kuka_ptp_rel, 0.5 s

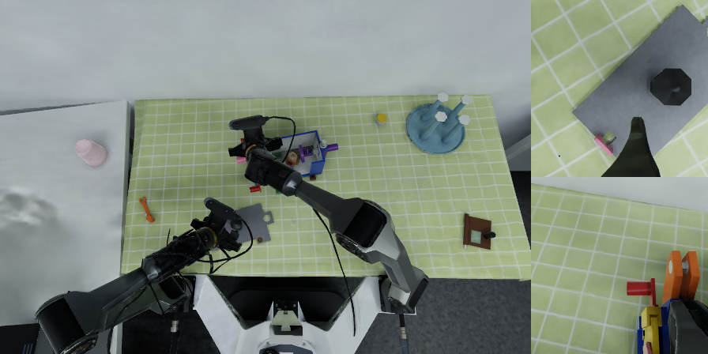R joints 54 122 -103 -38 46 61, 407 81 156, 66 14 -74, 20 -98 -1, 5. L joints -49 60 -26 15 38 -31, 160 161 94, 33 -19 -92, -49 -87 0, 53. Camera -4 -1 999, 33 5 -94, 0 -100 -6

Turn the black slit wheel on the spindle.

R: PTP_REL {A1 0.09, A2 0.06, A3 0.59, A4 0.09, A5 -0.27, A6 0.77}
R: GRIP(3.7)
L: GRIP(54.2)
